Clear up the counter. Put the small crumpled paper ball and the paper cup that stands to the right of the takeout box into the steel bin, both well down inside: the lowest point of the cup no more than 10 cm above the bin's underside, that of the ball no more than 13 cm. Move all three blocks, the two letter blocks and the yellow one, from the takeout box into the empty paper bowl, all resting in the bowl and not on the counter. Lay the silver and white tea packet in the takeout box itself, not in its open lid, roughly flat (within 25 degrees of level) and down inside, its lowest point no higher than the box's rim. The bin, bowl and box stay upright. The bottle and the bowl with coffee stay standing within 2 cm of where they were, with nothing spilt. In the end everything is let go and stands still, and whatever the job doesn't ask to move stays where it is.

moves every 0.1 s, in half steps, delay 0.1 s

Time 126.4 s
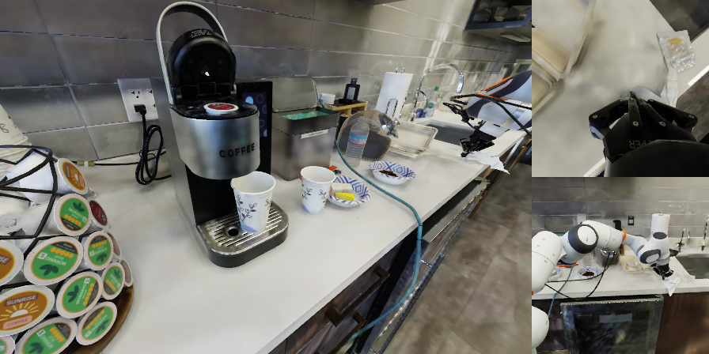C529 R725591472505592539600498492000e671503344

R438518502496488507500
R439518505496488507500
R440516506496488507500
R442516507494488506500
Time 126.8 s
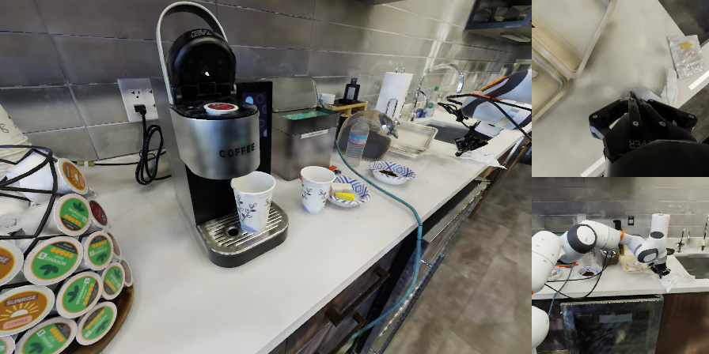C529 R720591473504592539600498497000e669503344

R451512508494490506500
R455516506494492506500
R467516501494494506500
R469514500495494504500
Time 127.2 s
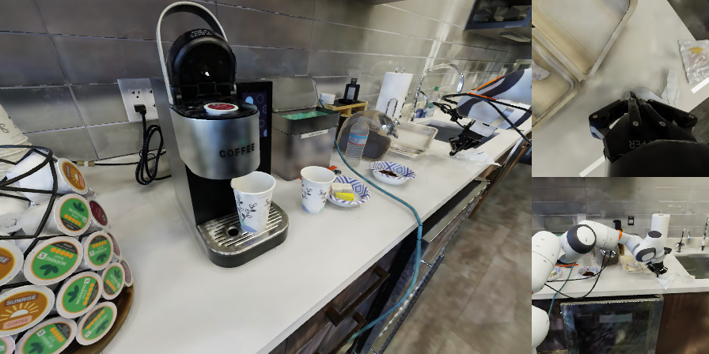C529 R715591475501592540600498500000e669504344

R469516500492492505500
R466516503492492505500
R465516504492492505500
R473510502493494503500
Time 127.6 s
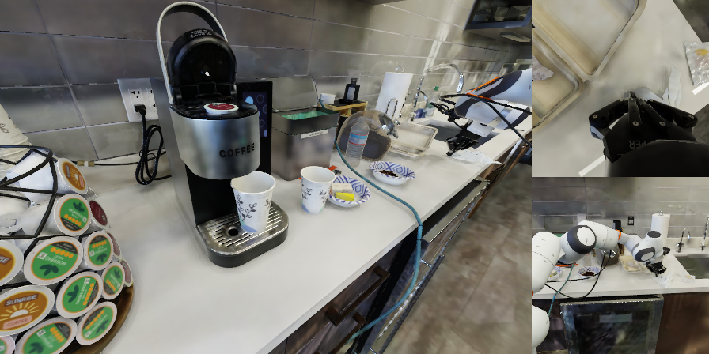C529 R713591476500592539600499502000e668504344

R479516497493496503500
R484516495493496503500
R485516493493496503500
R485516493493496503500
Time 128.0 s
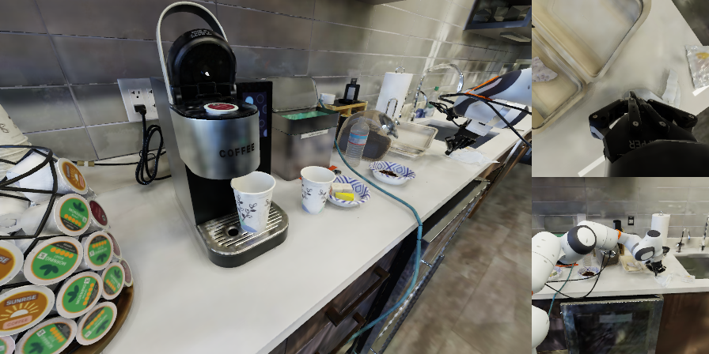C529 R712591476500592540600499503000e668505344

R487512495493496503500
R488514493493498503500
R489516491493498503500
R489516491493498503500
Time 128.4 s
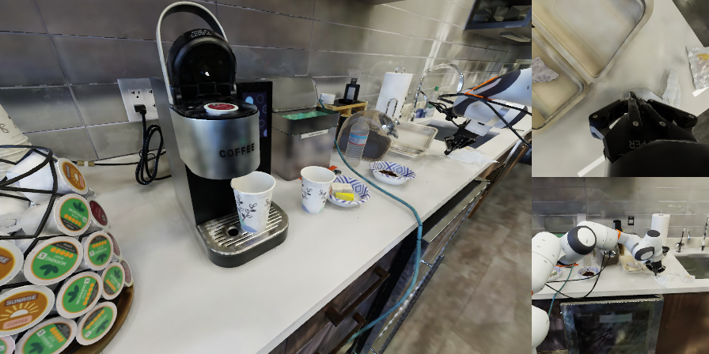C529 R711591477500592540600499503000e668505344

R489516491493498503500
R489516491493498503500
R489516491493498503500
R489516491493498503500
R489516491493498503500
R489516491493498503500
R489510491493498503500
R489504491493498503500
R489492491493498503500
R489480491493498503500
R495456492493498503500
R501434494493498503500
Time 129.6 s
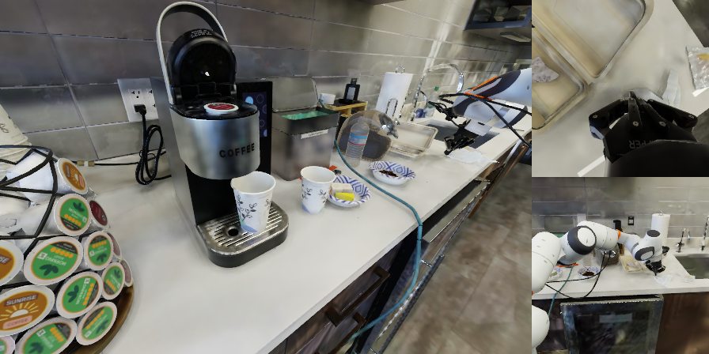C529 R711591477500592540600499503000e668505344

R514412499
R524394503500500504500
R547396507508502507516
R565408509515502507516
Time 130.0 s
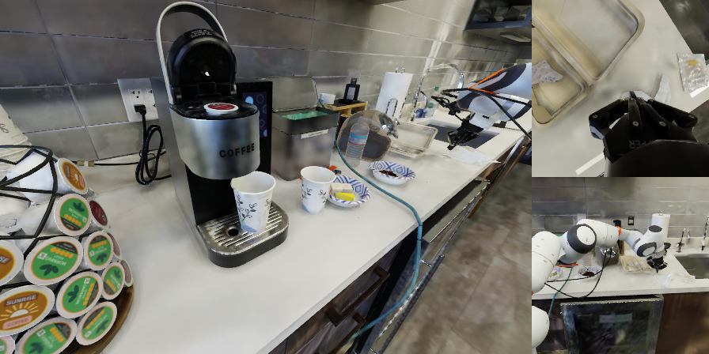C529 R714584478500592540600498505001e670503344

R581430509519500507534
R587446515526498506524
R571460514525498508520
R569464518528498508534
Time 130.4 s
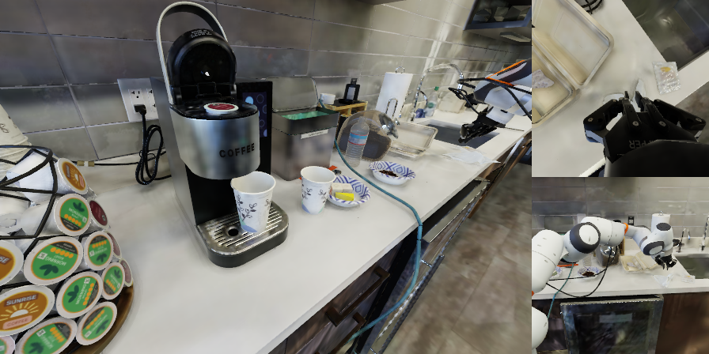C529 R727576480500588548600498503026e675501344

R568462520530498509525
R557460518528498508517
R565462520529498506528
R569460525532496505519
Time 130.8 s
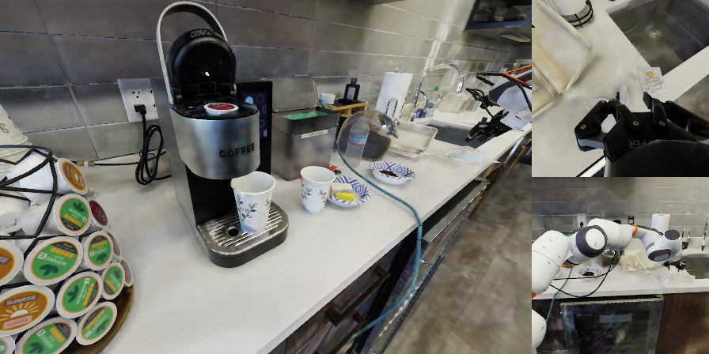C529 R739576481499581559600498503057e682502344

R552460526527496505518
R554466530529496506522
R556472536530496504513
R553486541532496505512
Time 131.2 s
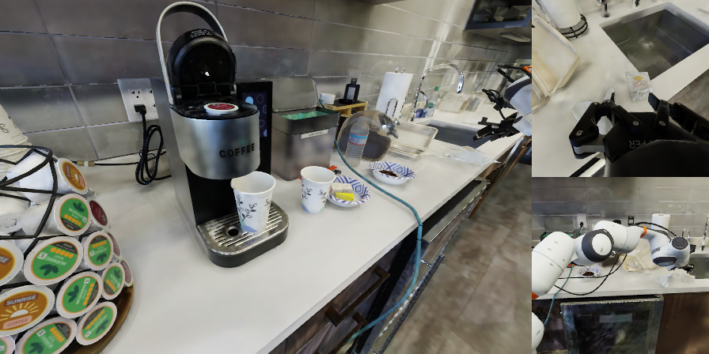C529 R748575483498573568600500504081e689503343

R551496542531496502500
R536492538524496503500
R526494539522496502500
R516492540521496501500
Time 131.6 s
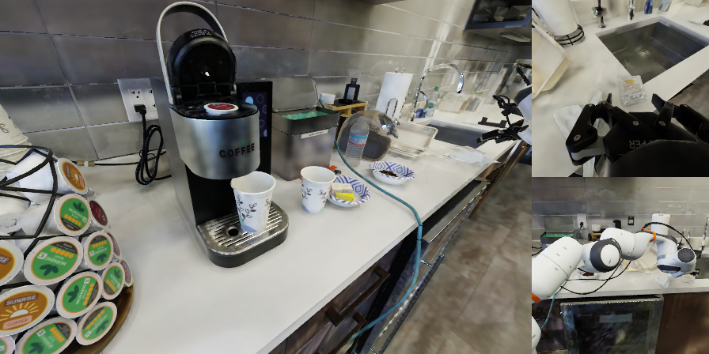C529 R756579485496565576600501505088e695509344

R511488539521496501500
R508482533516496500500
R510480529515496502500
R509476528515496502500
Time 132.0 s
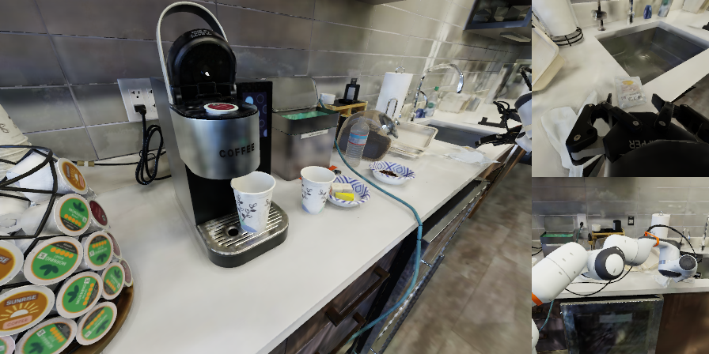C529 R758583487495561579600500506088e699516344

R509476528515498502500
R510478527515498502500
R510480527515498502500
R510478527513498501500
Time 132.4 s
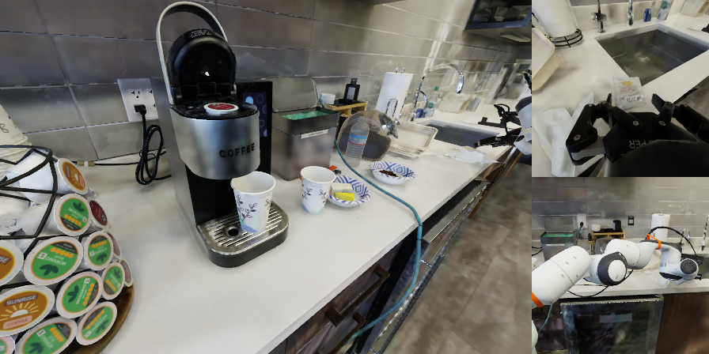C529 R759585489494558581600501507088e701520344

R507474523513498501500
R506468522512498500500
R503464518509498501500
R501460517509498501500
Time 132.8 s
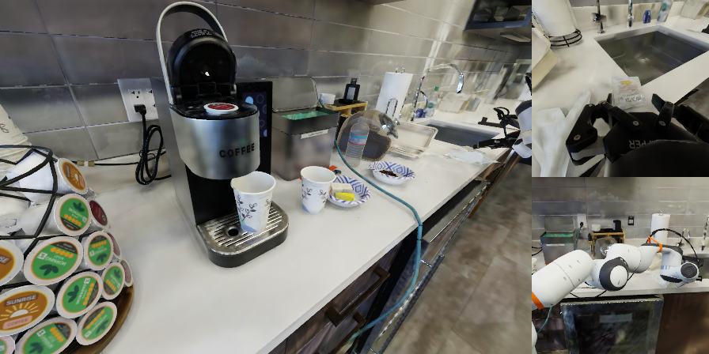C529 R760587490494556582600500507088e703524344

R501460517509498501500
R501460514508498502500
R501462514506500501500
R502464513506500501500
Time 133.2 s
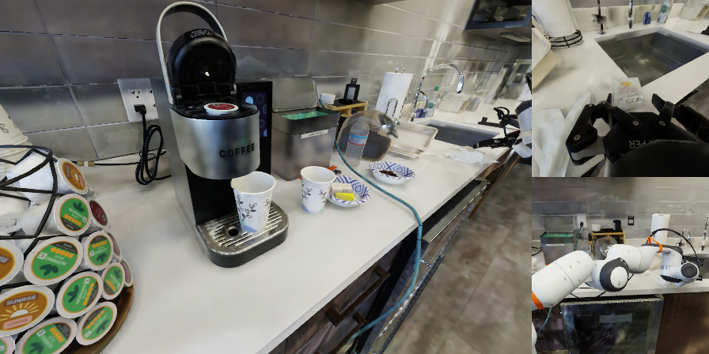C529 R760586490494556583600500508088e703524344

R501464514506500501500
R501464514506500501500
R501464514506500501500
R502464513506500501500
R502466513506500501500
R501470510505500503500
R500474507
R500478507
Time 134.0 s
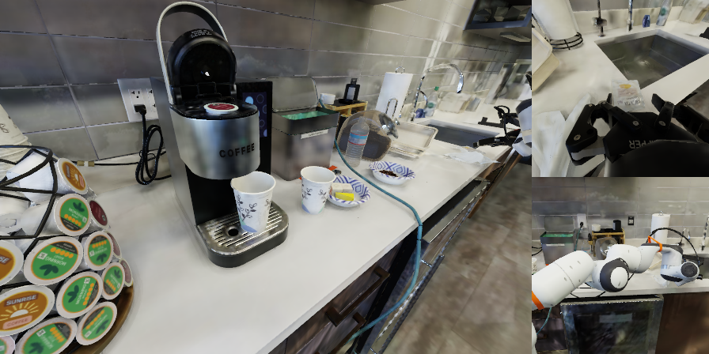C529 R760585491494555583600500508088e703525344

R500478507
R500478507
R500476507
R500476507
R500480507
R500484504
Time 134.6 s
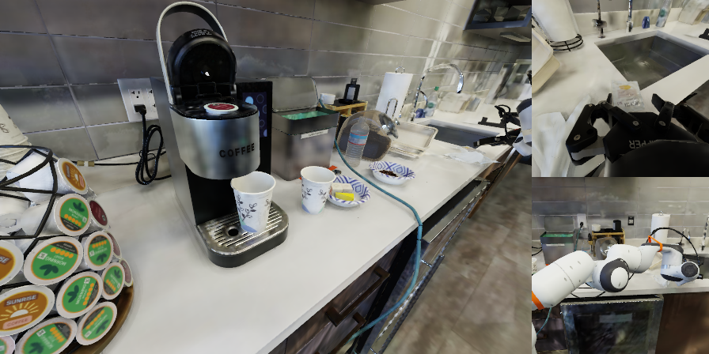C529 R760584491494554584600500508088e703525344

R500486504
R498488503
R498486503
R498486503
R500486504
R500486504
R500486504
R501488503
R501488503
R499490502
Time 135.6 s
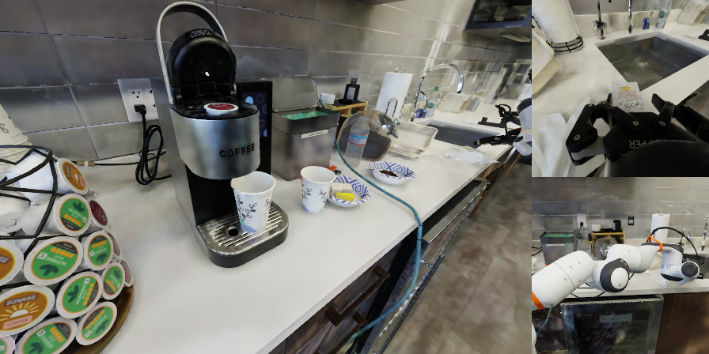C529 R760583492494554584600500508088e703525343

R499490502
R499492502
R499492502
R499492502
R499492502
R499492502
R499492502
R499494502
R498496499
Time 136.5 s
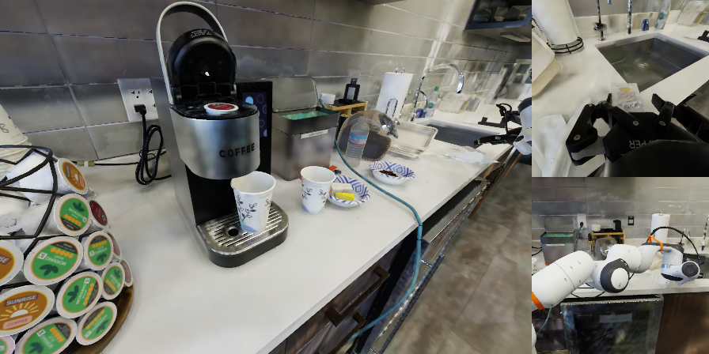C529 R760582492493553585600500507088e704525343

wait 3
R498506499
R498514499
R499526502500498500500
R499538502
R501544503
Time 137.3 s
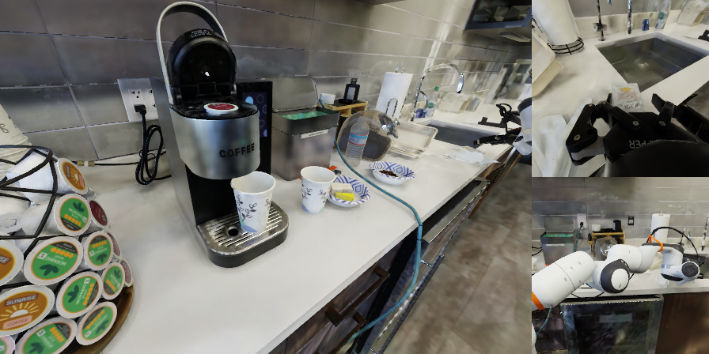C529 R760583492493553585600501507088e704526343

R501542503503498499500
R500534504
R500526504
R500520507
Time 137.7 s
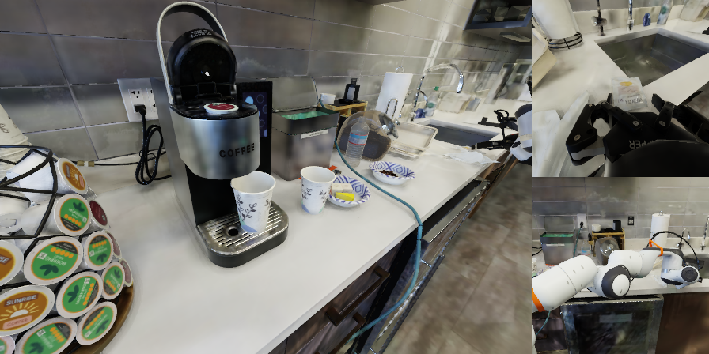C529 R760589492492553584600502508088e705530343

R500516507
R500516507
R500520504
R500516504
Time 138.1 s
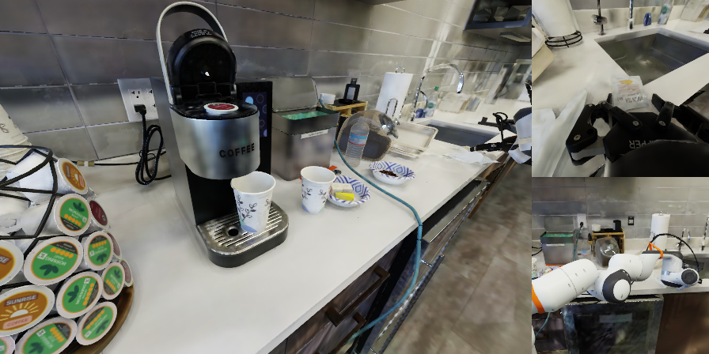C529 R760591492492552585600502508088e706534342

R498512503
R498508503
R498504503
R501502503
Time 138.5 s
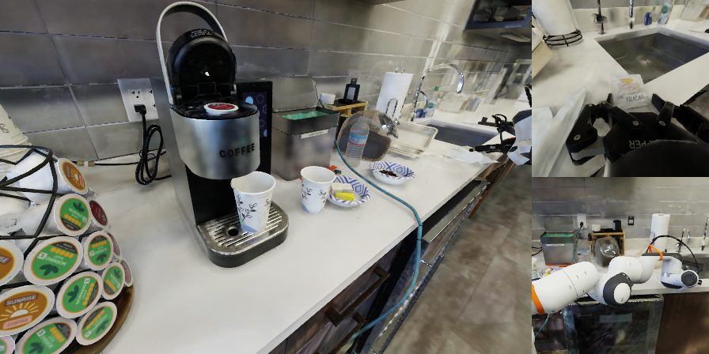C529 R760593492492552585600502509088e706537342

R501504503
R502506501
R500506500e498508499
R500508500
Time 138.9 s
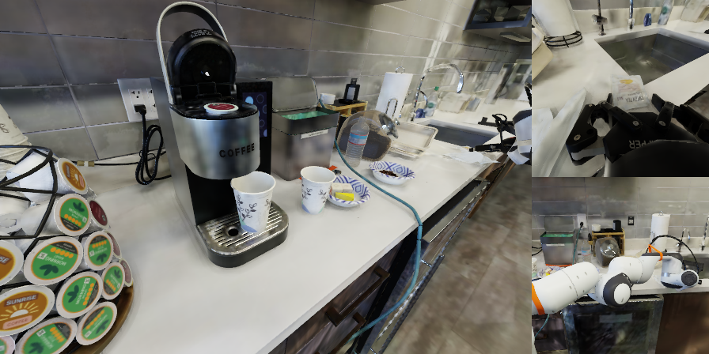C529 R760592492492552585600502509088e707537342

R499506502
R499506502
R499506502
R500506500
R500506500
R500506500
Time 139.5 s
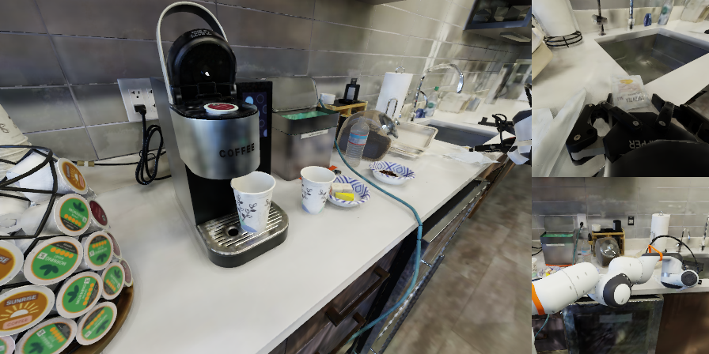C529 R760592492492551585600502509088e707538342

R500506500
R500504500
R500508500
R500510500
R500510500499502497460
R500508500499502497460
R499506502499502497460
R497508501499500497460
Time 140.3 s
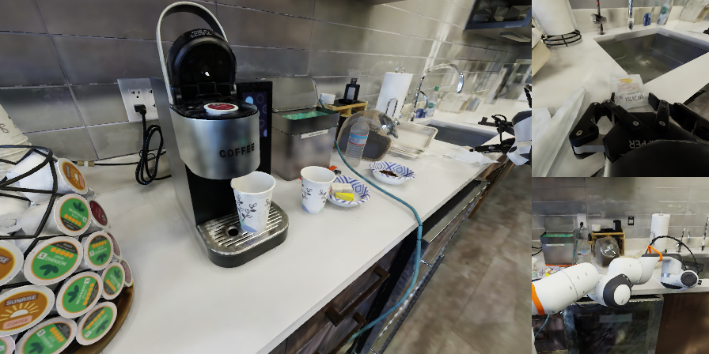C529 R760593492492551585600501508072e707538341

R496510500498500499460
R496510500498500499460
R496510500498500499460
R496510500
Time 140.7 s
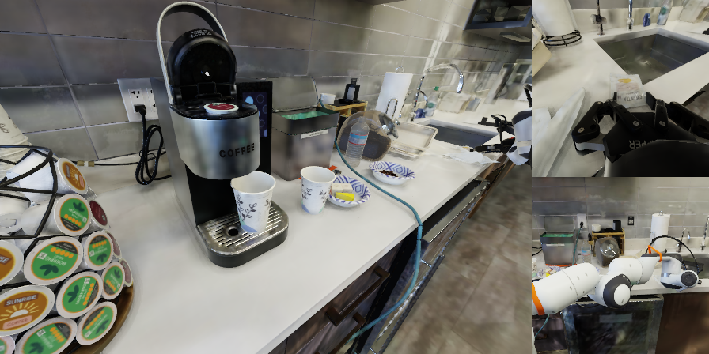C529 R760593493493551586600501508067e707538341

R496510500
R496510500
R496510500
R496510500
R496510500
R497502498
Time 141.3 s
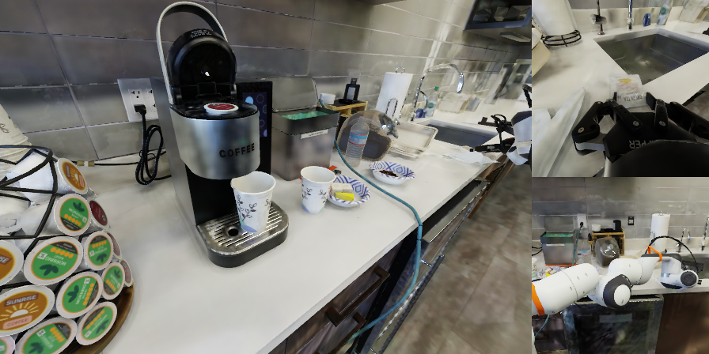C529 R760593493493551585600501508067e707539341

R496494495
R495480492
R495466490
R491446483
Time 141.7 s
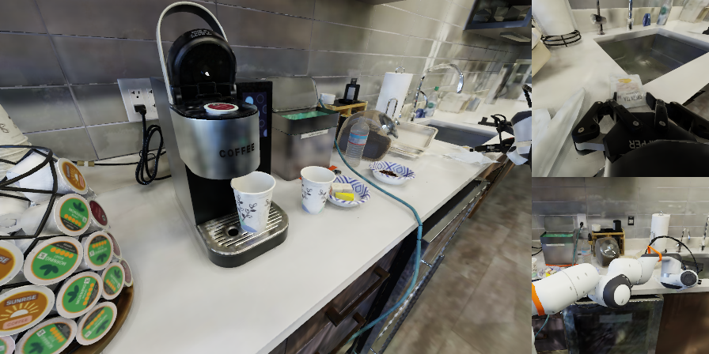C529 R760592493493552585600501508067e706537342

R488426477
R482408468
R475400460
R456400448497494501490
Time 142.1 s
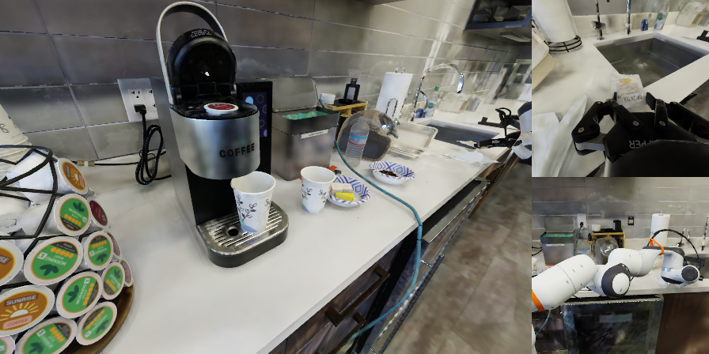C529 R761584492494551586600500507067e704526343

R439406438496488502490
R413414427495480501490
R393422417493472503490
R406444427493474503490
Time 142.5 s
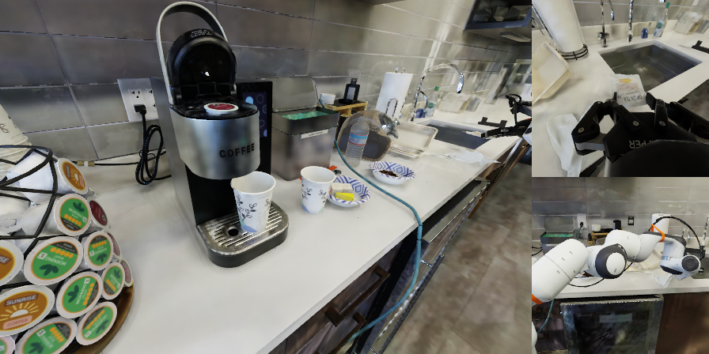C529 R758571488492552585599498510067e700509342

R427466440495480504490
R447486452496486502490
R460498462496490502490
R465500469497492501490
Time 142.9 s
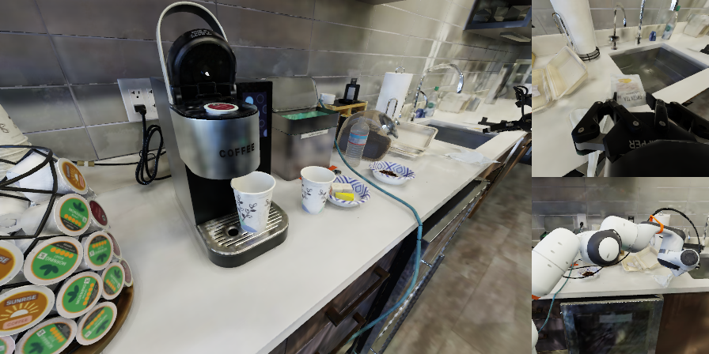C529 R752565483487553584599500516067e697497339

R466496475499492502490
R468492479500492500490
R469488481500492500490
R469486481500492500490
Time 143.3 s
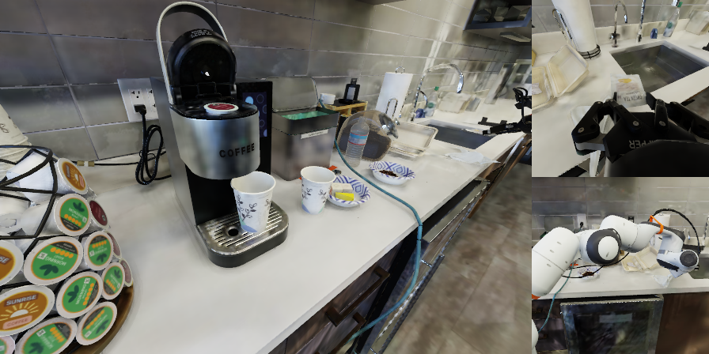C529 R751567482486554583599500516067e697496339

R471486483500492500490
R471486483500492500490
R472488481500492500490
R472488481500492500490
R472488481500492500490
R472488481500492500490
R472488481500492500490
R475490480500494500490
R482496483
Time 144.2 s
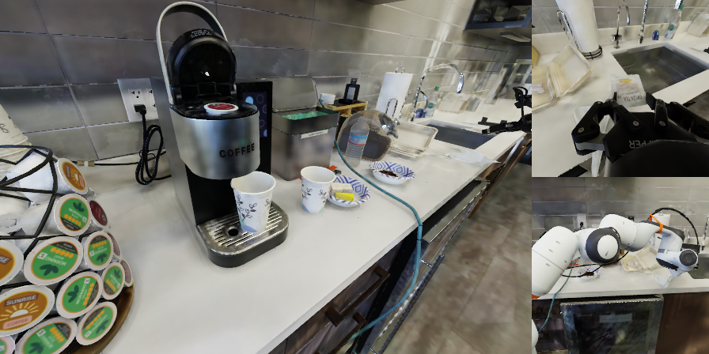C529 R749565482485553583598499518067e697494338

R491504483
R498512485
R500518488
R502518489
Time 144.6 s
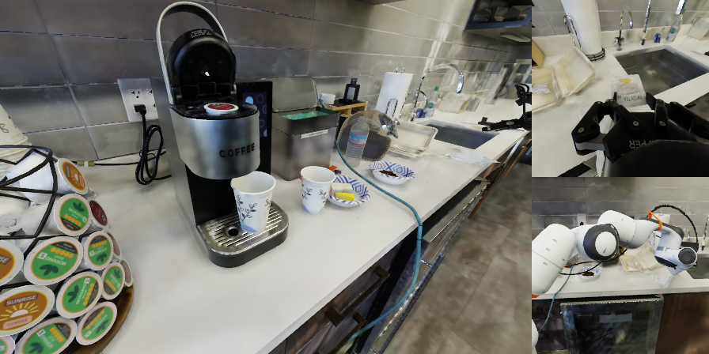C529 R748563481484553583598499519067e696492337

R501518491
R501516491
R501516491
R502514492
R502514492
R502514492
R502514492
R502514492
R501512494
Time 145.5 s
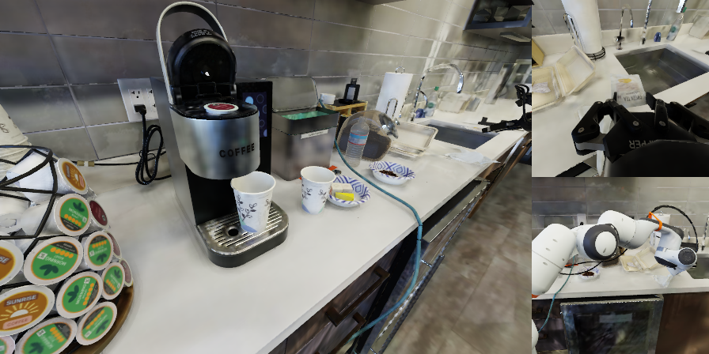C529 R747564480484553583598499519067e696491337

R500508496
R501504498
hold
hold
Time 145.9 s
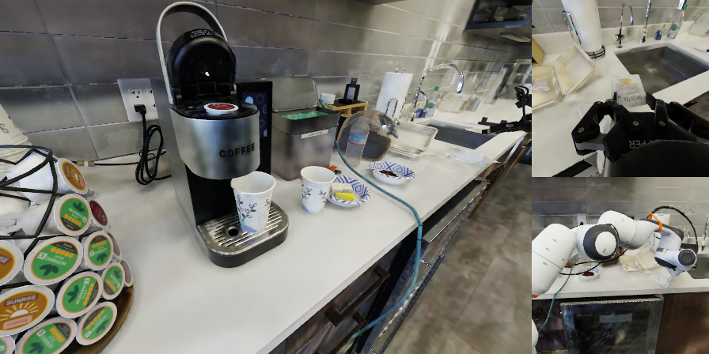C529 R747565480484554583598500519067e696491337

hold
R475496495500494500490
R448494490499490502490
R406488481497484501490
R374484473496480500490
R352480467495476497490
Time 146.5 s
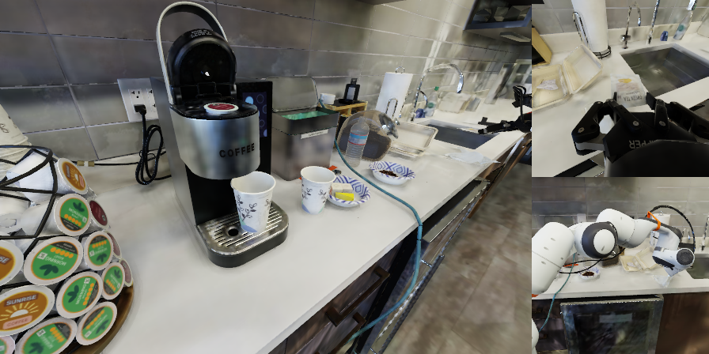C529 R740565479479554582597500525067e694489336

R346480461495474497490
R349482461495474497490
R355486462494474499490
R361492471494476499490
